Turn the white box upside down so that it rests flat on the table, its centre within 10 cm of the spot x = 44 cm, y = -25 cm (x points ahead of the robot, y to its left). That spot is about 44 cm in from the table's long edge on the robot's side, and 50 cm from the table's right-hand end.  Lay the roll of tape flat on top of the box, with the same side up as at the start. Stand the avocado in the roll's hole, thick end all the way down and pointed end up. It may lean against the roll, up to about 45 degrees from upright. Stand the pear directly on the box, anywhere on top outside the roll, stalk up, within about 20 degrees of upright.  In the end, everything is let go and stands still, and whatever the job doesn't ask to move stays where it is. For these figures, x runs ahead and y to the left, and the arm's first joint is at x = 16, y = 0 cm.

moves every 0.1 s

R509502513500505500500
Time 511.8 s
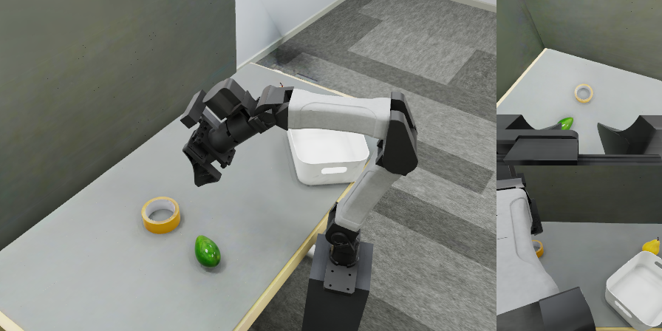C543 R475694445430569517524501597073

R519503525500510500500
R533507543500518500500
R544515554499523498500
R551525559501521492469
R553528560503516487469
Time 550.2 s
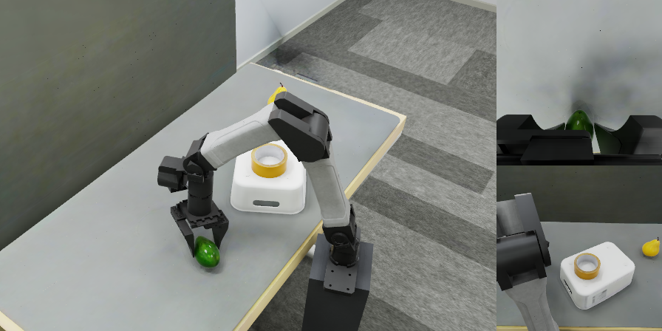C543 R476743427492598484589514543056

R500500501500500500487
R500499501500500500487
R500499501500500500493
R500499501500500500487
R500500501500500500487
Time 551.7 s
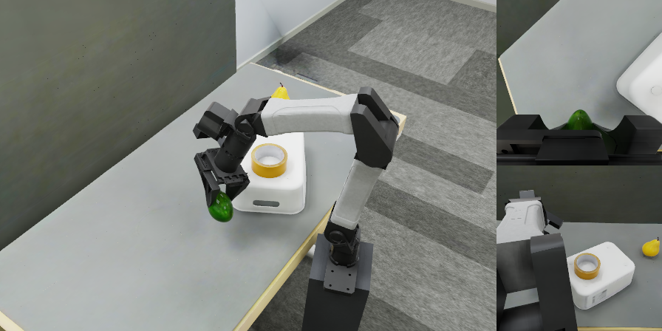C543 R485715444456589510579533552048

R538458559532502517490
R540460559533504515490
R541465557534506511490
R542469556534508508490
R541475552534509504490
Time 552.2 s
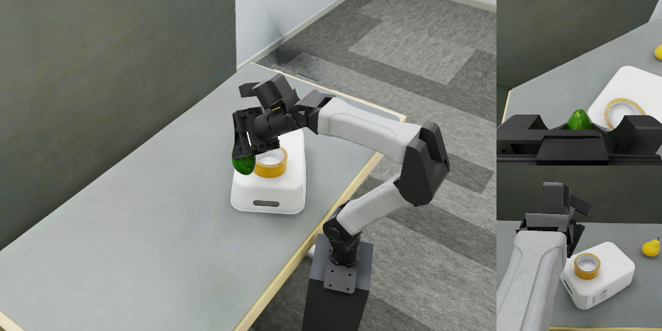C543 R499698468441563550577528557048

R542479550534510502490
R539489544532510499490
R538497539531511497490
R529511527526508496490
R523522519521505495490
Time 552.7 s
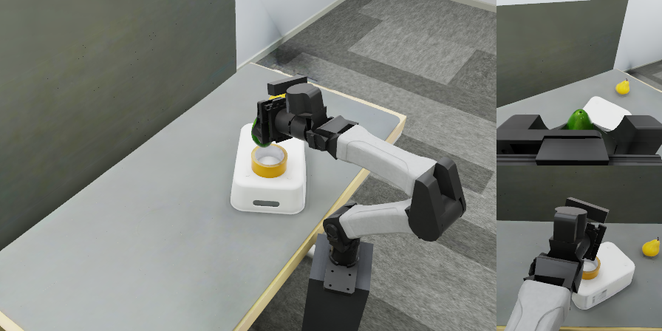C543 R510694485446531578584509554048

R516519509512503494490
R511512504506502494490
R506500503504501497490
R504496502504501499490
R504497501
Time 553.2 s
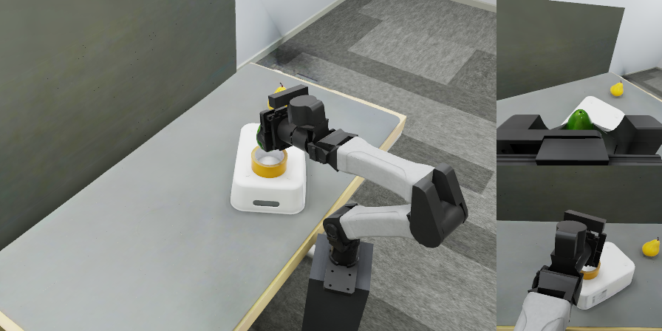C543 R513699486449529581585501553048

R503497501
R502499501
hold
R501502500
hold
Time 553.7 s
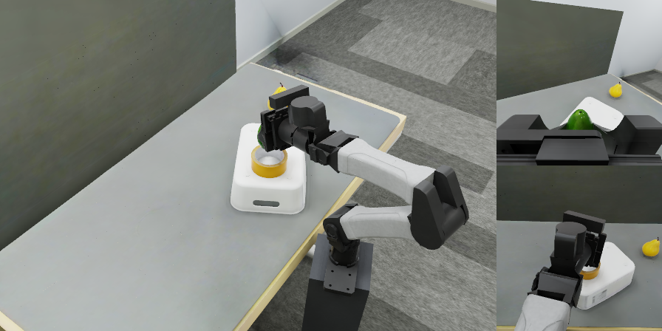C543 R514698486449527582585500553048

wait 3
R501513501
R501527503
R501534501
R500533499497499498490
R498525499497498499490
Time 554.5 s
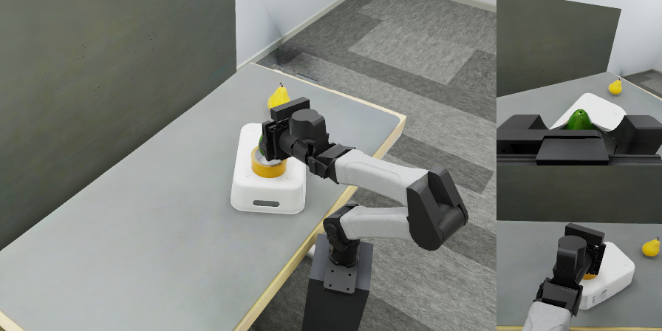C543 R515707487451526583586500551048

R497519499
R497513499
R496508498
R496505498
R496504498
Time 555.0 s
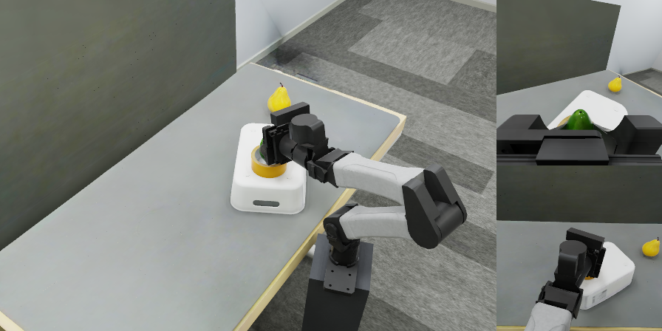C543 R515710488451526583586500550048

R496504498
R496504498
R496503498
R497502499
R498501499
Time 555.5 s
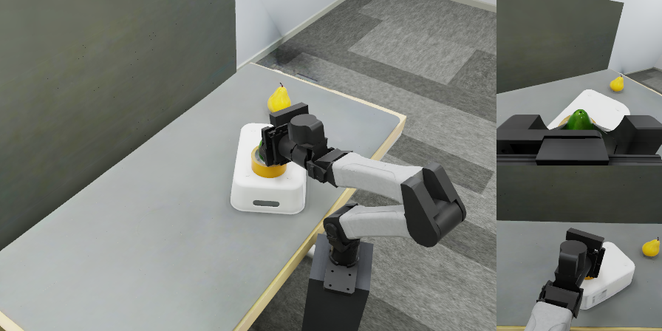C543 R514711487450528582585500552048

hold
hold
hold
R500500500500500500527
R500500500500500500527
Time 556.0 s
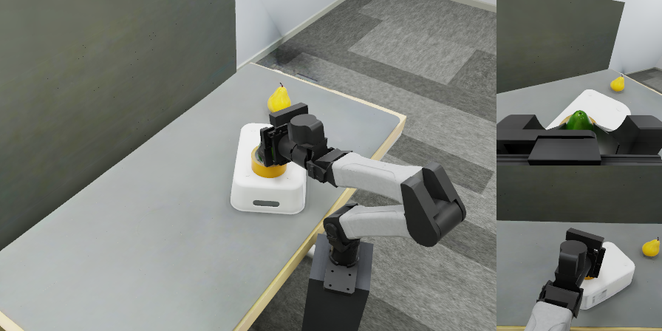C543 R514711487450528582585500552065

R500500500500500500520
hold
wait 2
R503497496
R505494491
R510488484
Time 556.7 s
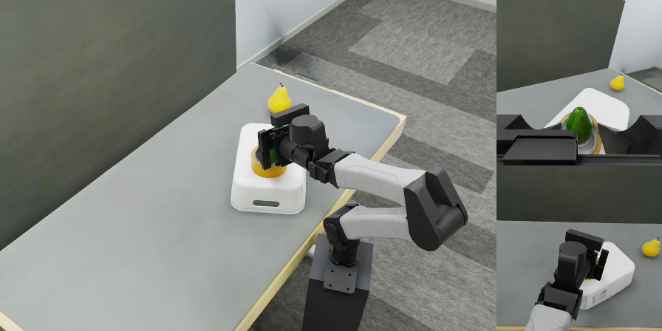C543 R516712485450529581585500552075

R513482480
R514473476
R514464475503501502500
R513442495497508502500
R513424515491515502500
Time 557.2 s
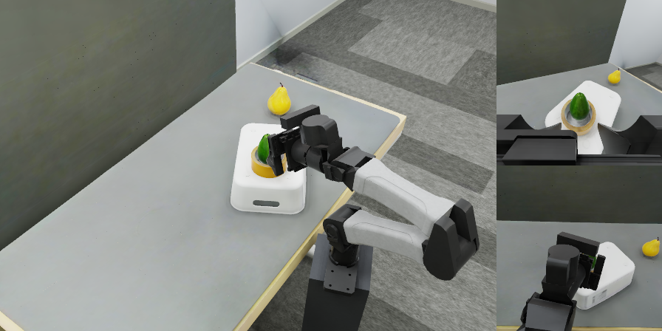C543 R522704476452538579585500552075

R509432544486522503500
R509455563483527503500
R508487573482527502500
R505502576483525502500
R505512575487522502500
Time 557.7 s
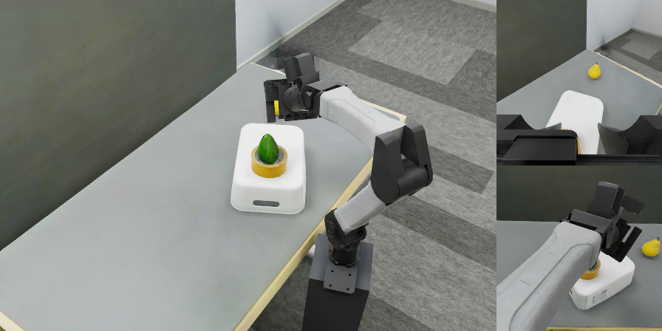C543 R525698503480561576598507520075

R505511577492519502500
R505517576495517501500
R505521577497515500500
R504527574499513499500
R505531573500512498500
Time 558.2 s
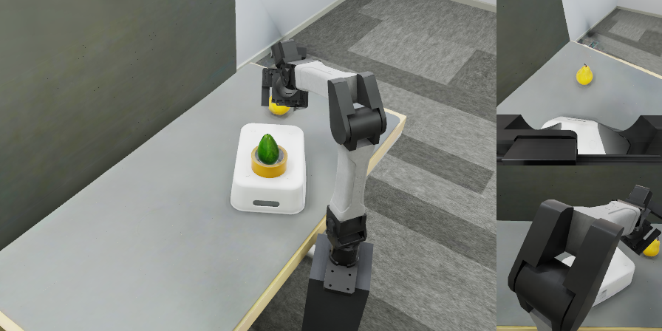C543 R526714533495571571600507501075

R505537568501510496500
R505542566502509496500
R503549553504506495500
R503553543506504495500
R505539539504503495500
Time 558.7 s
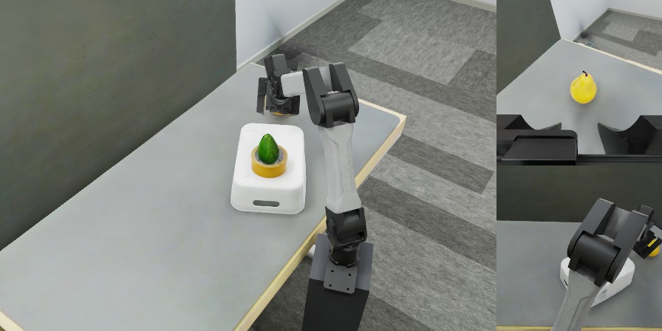C543 R525736554501569573600504494075

R508527539501502495500
R508509533502502496500
R507494524504502498500
R505488514504501498500
R503490511503501498500
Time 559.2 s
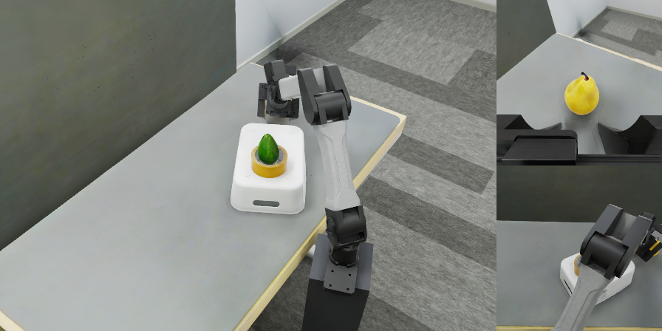C543 R526743561504569572600502493075

R503491510503501498500
R503491510503501498500
R503493508
R503498504
R503502501
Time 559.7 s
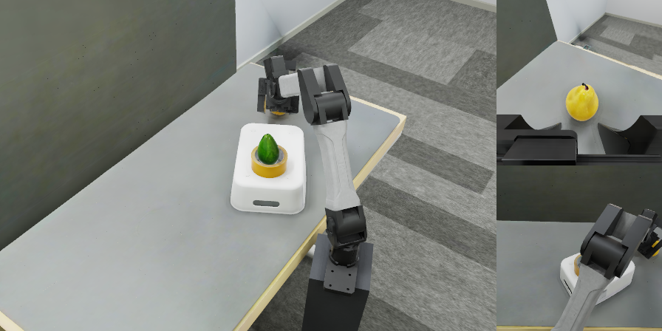C543 R526740564505566575600501493075

R502505499
R501503499
hold
hold
hold
R502499511
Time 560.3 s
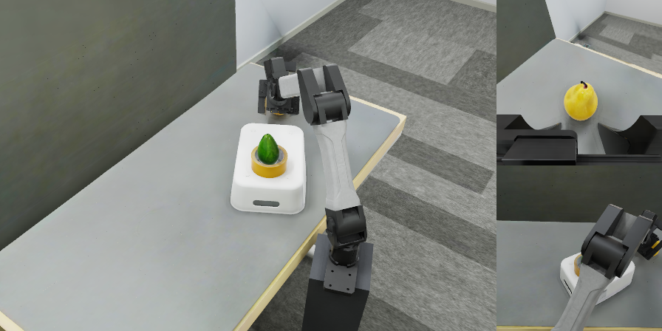C543 R527741564506567574600500493075

R504499521
R504499524
R503502519
R499503514
R496502513
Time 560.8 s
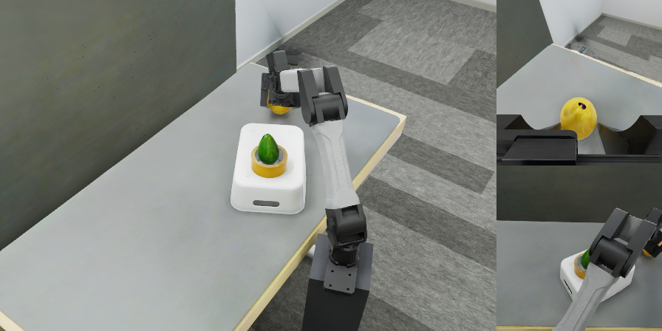C543 R529741572508567574600499491075

R496502508
R497502504
R497503500
R496503499
R496503499
R496503499
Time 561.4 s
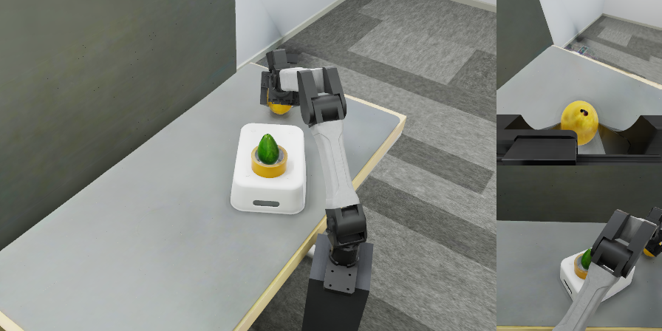C543 R529741574507567574600499491075

R497503499
R498503499
R498501500
R499501500
hold
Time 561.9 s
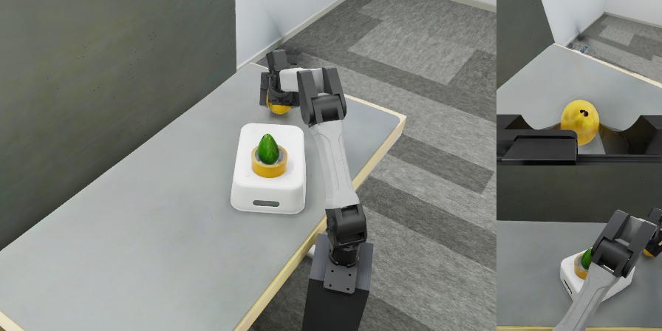C543 R529741574506567574600500492075

hold
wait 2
R500499500500500500495
R500499500500500500495
R500499500500500500490
R500499500500500500490
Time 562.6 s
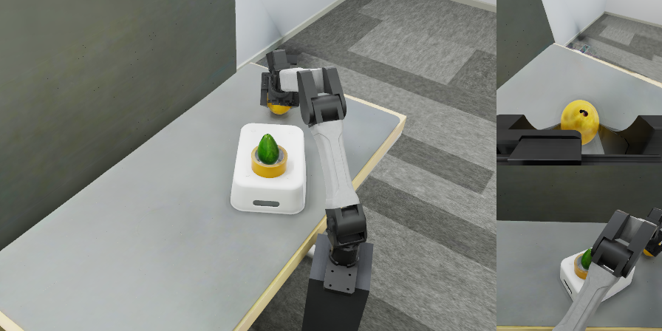C543 R528741574506567574600500492069

R500499500500500500490
R500499500500500500490
R500499500500500500495
R500500500500500500495
R500499500500500500495
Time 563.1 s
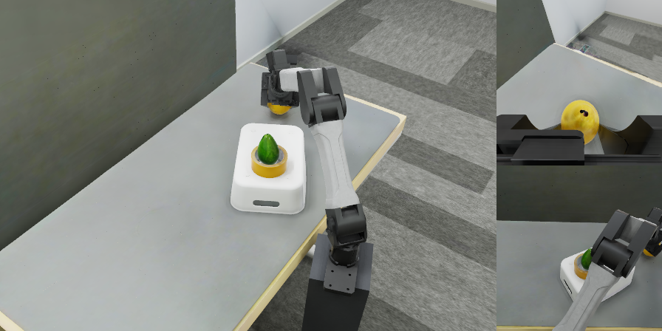C543 R528741573505568574600500493068

R500500500500500500505
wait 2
R500489499499498499500
R500479498498495498500
R498466492495486496500
R497455486494478494500
R495448479494471494500
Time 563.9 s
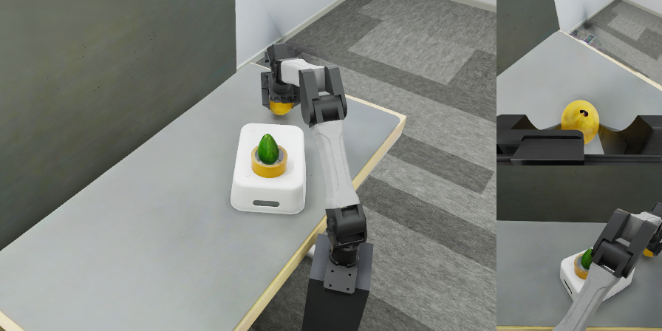C543 R529739567500578563600494506068

R493440475496466495500
R491433471499463497500
R489431469501462499500
R489434466502461500500
R489441463502460501500
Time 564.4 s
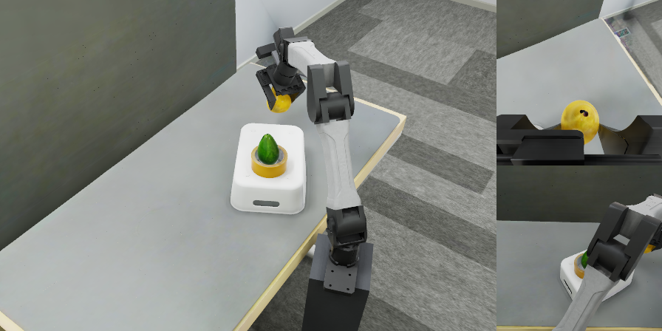C543 R527725552479587545587495549068

R489448460503460503500
R489451458504460505500
R490456453505460507500
R490463448504460509500
R491472445504460511500
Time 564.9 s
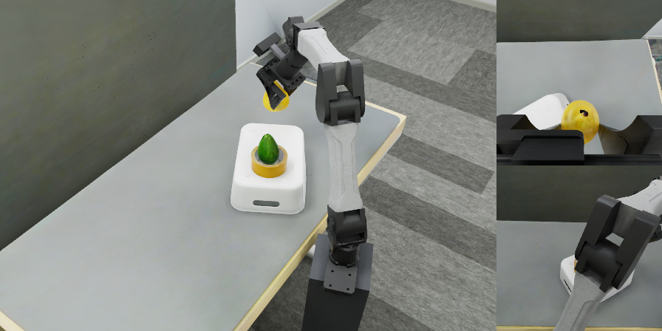C543 R524710535455585527554503584068

R490478445505460513500
R490485448507463515500
R489490451510465517500
R490501462511471517500
R492511470510476517500
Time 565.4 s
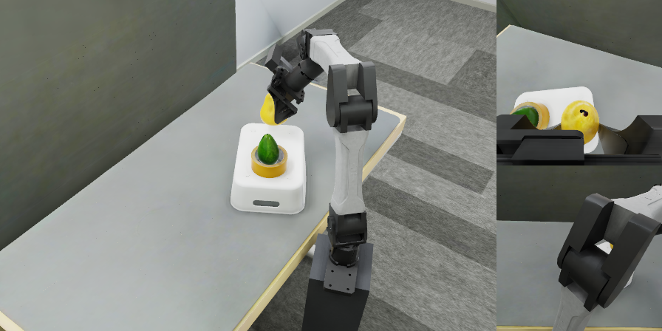C543 R522710517433574506516506599068

R494508482508484512500
R495500489507490508500
R495492494506494505500
R497493494505497503500
R499494494503498502500
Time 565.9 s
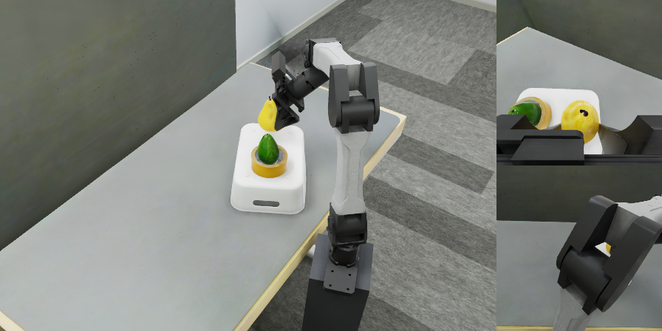C543 R521712515427568502505502600068

R500495494
R500494495
R500496496
R500498497
hold
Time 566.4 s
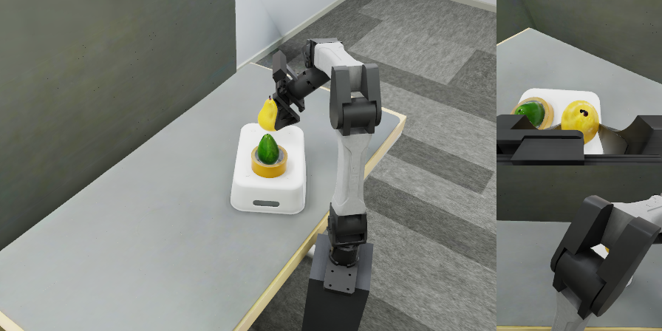C543 R521710514426567503504500600068

hold
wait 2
R501508501500501501500
R502515501500501503500
R502517500499501503500
R501514499
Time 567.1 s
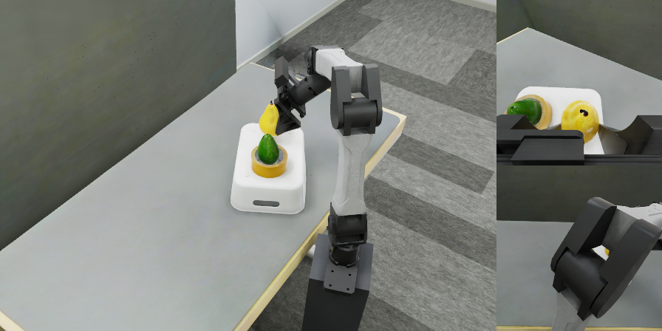C543 R521715514425566503505500600068

R499510501
R499510501
R499507501
R499505501
R499503501
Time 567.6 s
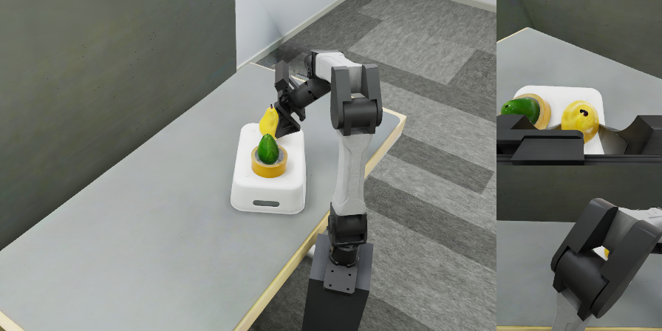C543 R521717513424565504505500600068

R499503501
R499503501
R499503501
R500503501
R500503501
R500503500
R500503500
R500503500
R500503500
R500502500
R500502500
R500502500
R500502500
R500502500
hold
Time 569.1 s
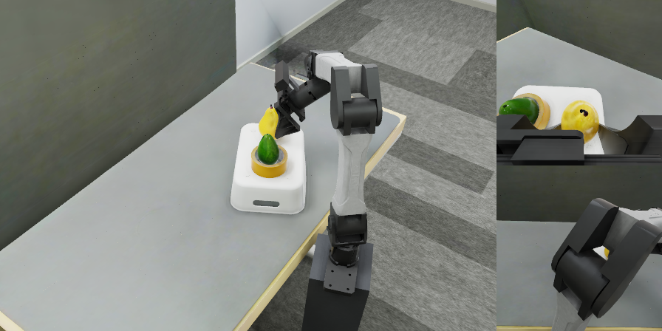C543 R521718514424565504505500600068

hold
hold
R500500500500500500514
R500500500500500500507
R500500500500500500505
hold
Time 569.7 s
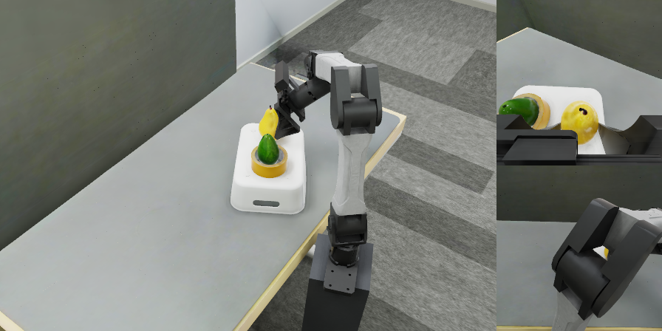C543 R521718514424565503505500600074

hold
hold
R502503500
R503506501
R504509500
R505510500
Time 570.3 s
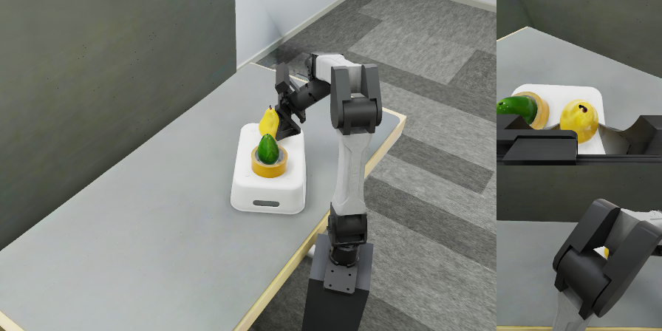C543 R522720514424565503505500600074

R503507500
R502504500
R513499500
R525497499
R532479499
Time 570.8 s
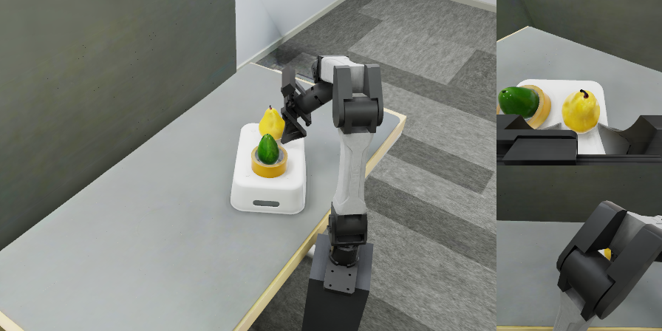C543 R527721512424565502506505600074

R531461503504499500500
R517448511509497500500
R507446514511497500500
R500464509508497500500
R499480506505498500500
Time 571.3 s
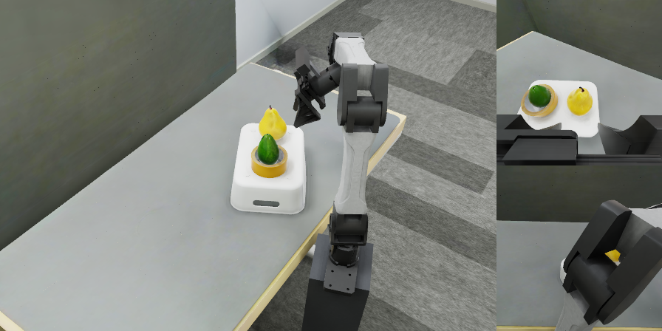C543 R533707513424564503505501600074

R500490503
R500491503
R500491504
R500491504
R500493503
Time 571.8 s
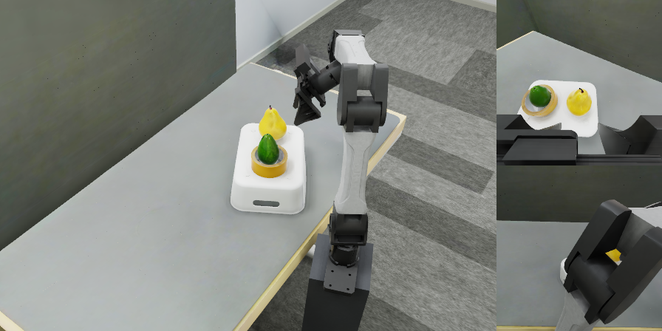C543 R533705514424564503504500600074

R500496501
hold
hold
hold
hold
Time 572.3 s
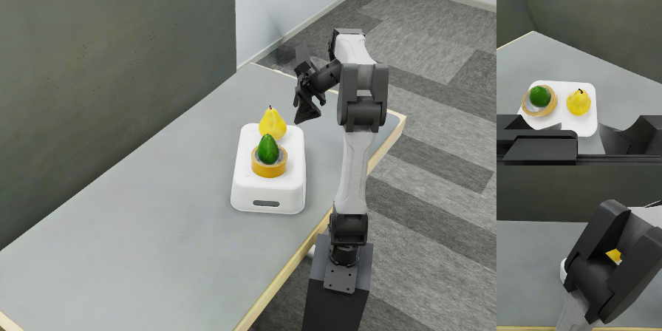C543 R533705514424564504504499600074

hold
hold
hold
hold
hold
